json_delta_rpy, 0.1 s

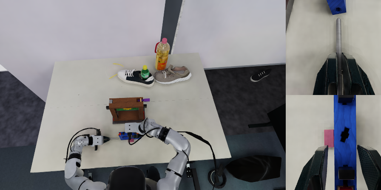R 290 -3 97, -1 50 -87, 100 2 0, 34. L 286 155 12, 18 -80 -58, -96 -2 -28, 6. Camera 36 -40 1035, 47 -3 -88, -5 -100 1

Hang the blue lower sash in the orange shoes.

{"right": {"position": {"x": -0.2, "y": 1.2, "z": -2.1}}, "left": {"grip": 0.00}}
